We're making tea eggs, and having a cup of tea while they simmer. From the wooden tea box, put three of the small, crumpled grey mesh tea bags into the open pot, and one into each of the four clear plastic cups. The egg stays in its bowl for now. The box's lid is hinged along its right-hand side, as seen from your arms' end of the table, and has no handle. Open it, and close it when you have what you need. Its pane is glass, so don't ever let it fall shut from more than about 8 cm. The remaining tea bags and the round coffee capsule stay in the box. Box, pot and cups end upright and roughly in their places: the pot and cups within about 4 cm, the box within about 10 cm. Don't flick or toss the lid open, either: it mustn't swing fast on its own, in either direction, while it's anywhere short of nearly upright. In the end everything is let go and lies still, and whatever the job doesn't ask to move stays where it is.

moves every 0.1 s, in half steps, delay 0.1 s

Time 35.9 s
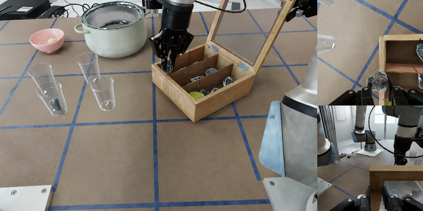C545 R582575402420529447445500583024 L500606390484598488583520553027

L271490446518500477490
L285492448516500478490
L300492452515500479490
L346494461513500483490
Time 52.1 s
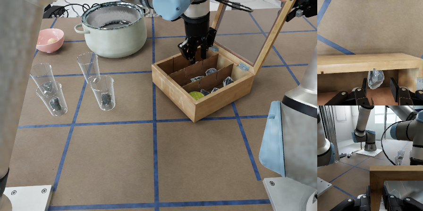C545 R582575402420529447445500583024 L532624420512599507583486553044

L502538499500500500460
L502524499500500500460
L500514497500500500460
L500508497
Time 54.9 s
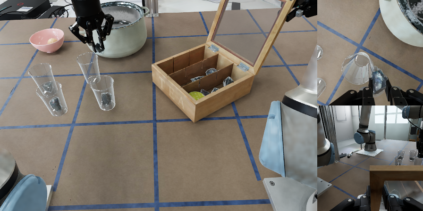C545 R582575402420529447445500583024 L447604414501600501584498554024

L444496491
L469496495
L485498496
L492498499
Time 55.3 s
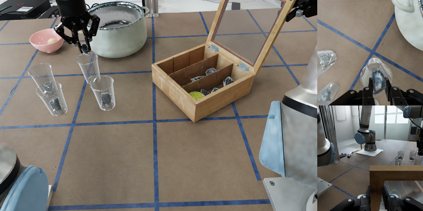C545 R582575402420529447445500583024 L439604413500600500584500554024

L496498498
L496498498
L498498497
hold
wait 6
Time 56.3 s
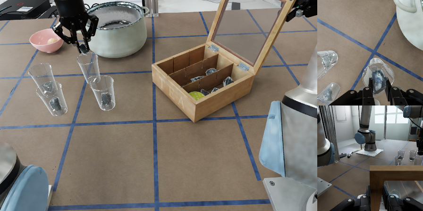C545 R582575402420529447445500583024 L438604413500600500584500554024

hold
L502506499
L505512496
L506526495
L509540496
L509540496
L506536498
L504524499500500500523
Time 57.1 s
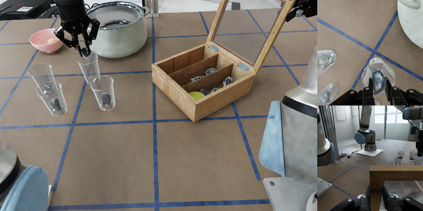C545 R582575402420529447445500583024 L438607412500600500584500554024

L503516500500500500523
L502510499500500500523
L502508499500500500523
L502500499500500500520
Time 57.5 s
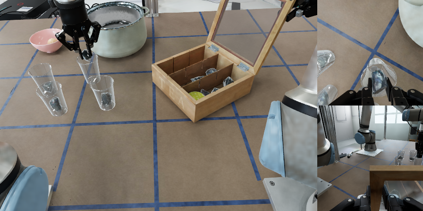C545 R582575402420529447445500583024 L439609412500600500584500554035

L503496500
L509478499
L516460498
L554460496
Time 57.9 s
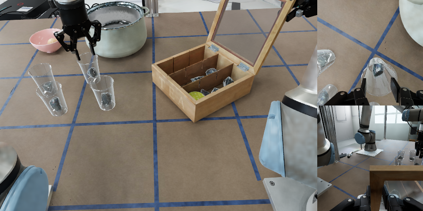C545 R582575402420529447445500583024 L439609412500600500584500554047

L587468491
L637482485
L675492480
L706502475
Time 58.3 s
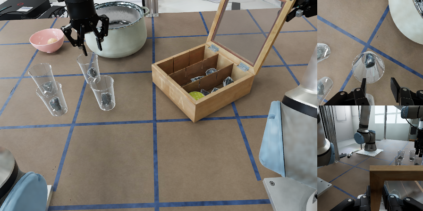C545 R582575402420529447445500583024 L448605411500600500584500554047

L724508472
L734510469
L739510469
L740512467
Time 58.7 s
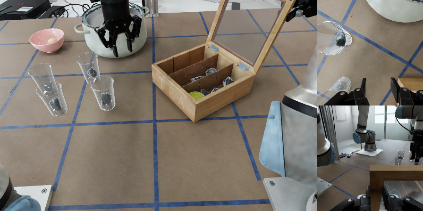C545 R582575402420529447445500583024 L473605408500600500584500554047

L742512466
L742516466
L740520467
L717536469499500498500
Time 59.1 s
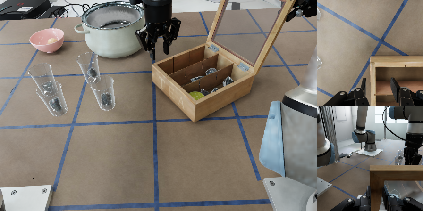C545 R582575402420529447445500583024 L502606404500600500584500554047

L697552472
L647566478
L604574484
L563566489
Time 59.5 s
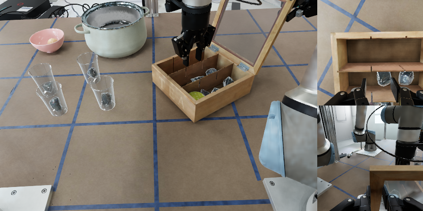C545 R582575402420529447445500583024 L525611401501600500584500554047

L537554493
L519536496
L512522499
L507514500
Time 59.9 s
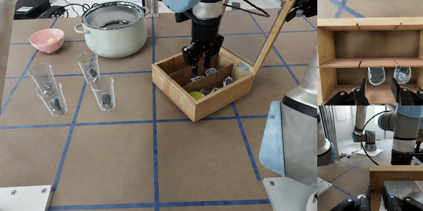C545 R582575402420529447445500583024 L531617400501600500584500554047

L506510498
L504506499
L504506499
L504504499
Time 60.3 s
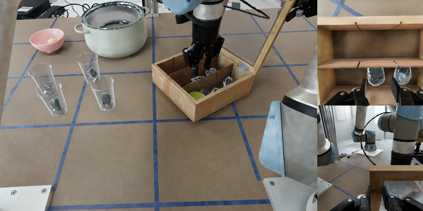C545 R582575402420529447445500583024 L531619400501600500584500554047

L504504499
L504504499
L504504499
L504504499
L504502499
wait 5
L497504500500500500505
L496508498500500500505
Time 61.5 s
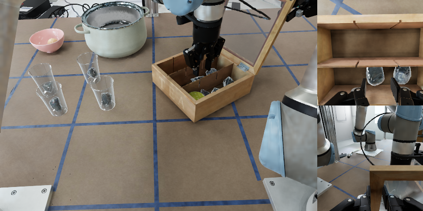C545 R582575402420529447445500583024 L532619400501600499584500554047

L495526496500500500505
L492544496498500501505
L494562495
L495572496
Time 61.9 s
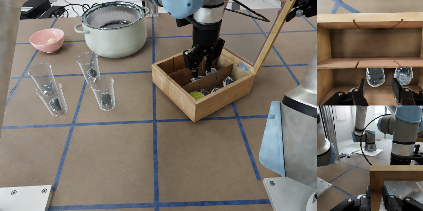C545 R582575402420529447445500583024 L531621400501600500584499554052

L496566498
L496556498
L497538500500500500460
L497524500500500500460
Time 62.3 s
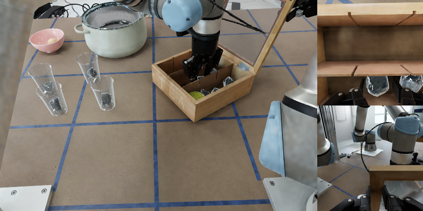C545 R582575402420529447445500583024 L531629399501600499584500554052

L497514500500500500460
L497508500
L497506500500500500460
L496504498500500500474
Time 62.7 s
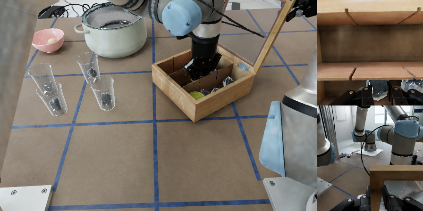C545 R582575402420529447445500583024 L531631400501600499584499554026

L496482498500500500474
L497460500498500501474
L494414499
L497368502
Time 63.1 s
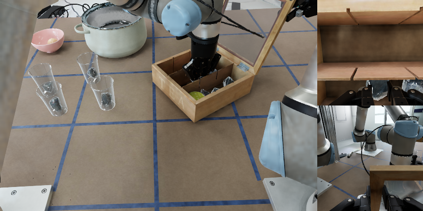C545 R582575402420529447445500583024 L531630399501600499584500554026

L493342510
L486332515
L455338537
L427344560
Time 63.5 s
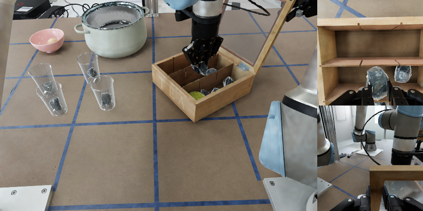C545 R582575402420529447445500583024 L530614400500600498584501554026

L388374588
L359402612
L336434628
L324460639
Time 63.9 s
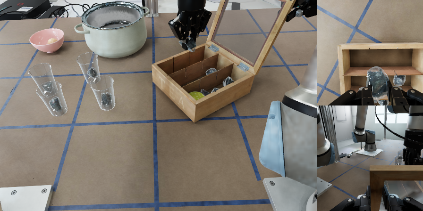C545 R582575402420529447445500583024 L518599409500600498584501554026

L316474645
L313484647
L311488648
L310494647503500500490
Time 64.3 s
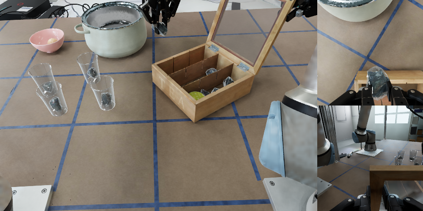C545 R582575402420529447445500583024 L497596427501600499584500554026

L310496647
L310496647
L313496644
L316496642
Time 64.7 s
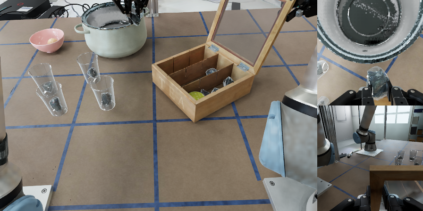C545 R582575402420529447445500583024 L475595444501600499584500554026

L343496621
L366496601
L407496569
L438496544
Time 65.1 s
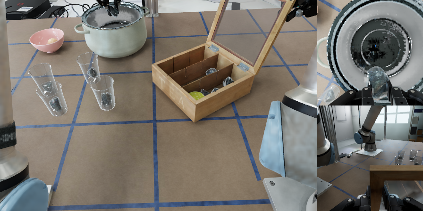C545 R582575402420529447445500583024 L455595459501600500584500554026

L466496525
L482496513
L490496507
L495498504
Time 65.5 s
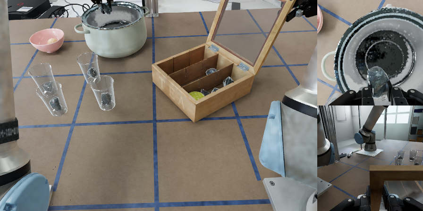C545 R582575402420529447445500583024 L450595463501600500584500554026

L497498502
hold
hold
hold
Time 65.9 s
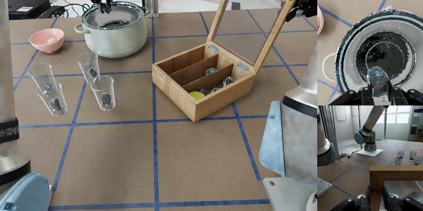C545 R582575402420529447445500583024 L449595464500600500584500554026

hold
L502506499
L502514499
L502546499
L500580497
L500606497
L500624497
L500606497
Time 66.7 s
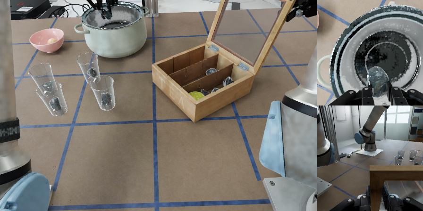C545 R582575402420529447445500583024 L449603464500600500584500554026

L502586499
L502556499500500500519
L502534499500500500519
L500518497500500500519
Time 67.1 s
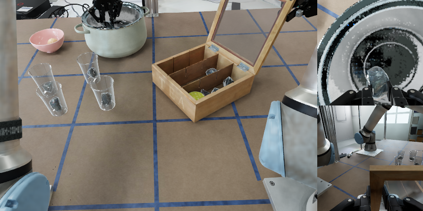C545 R582575402420529447445500583024 L449613464500600500584500554026

L500510497500500500519
L500496497500500500517
L502484499
L502446499
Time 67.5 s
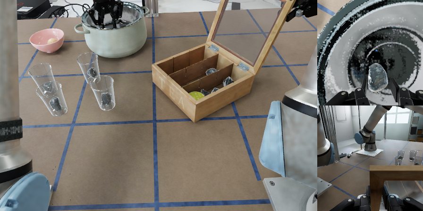C545 R582575402420529447445500583024 L449615464500600500584500554045

L503408498
L525378487
L546364472503500498500
L590388443505500494500
